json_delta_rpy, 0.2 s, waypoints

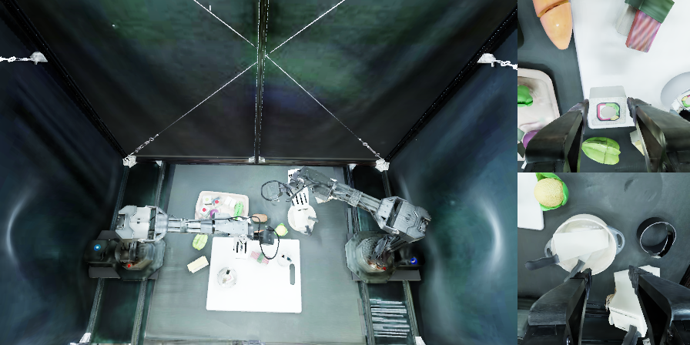R 189 -152 177, 2 1 -100, 99 16 2, 37. L 38 60 82, 0 3 -100, -100 2 0, 36. Camera -211 12 1240, 43 -2 -90, 1 -100 2

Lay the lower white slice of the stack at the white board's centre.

{"right": {"position": {"x": 38.9, "y": -8.5, "z": -22.4}, "rotation": {"roll": -1.1, "pitch": 0.6, "yaw": -6.5}, "grip": 0.58}, "left": {"position": {"x": -38.6, "y": -22.3, "z": 3.9}, "rotation": {"roll": -1.0, "pitch": 0.0, "yaw": -0.1}, "grip": 0.41}}
